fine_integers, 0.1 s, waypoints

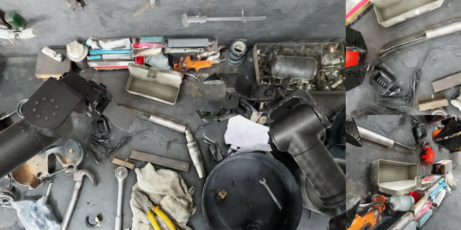R 491 -35 83, 25 75 -62, 95 -32 1, 87. L 463 249 111, 11 2 -99, -81 58 -8, 19. Camera 231 50 990, 22 -1 -98, -4 -100 0
49099,-3472,8323,-19802,-14304,-9706,8708,46275,24876,11097,-13920,26912,-472,1898

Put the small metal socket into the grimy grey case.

48990,-3501,8219,-19726,-14254,-9735,8720,45368,28333,10390,-8756,27520,1121,2976
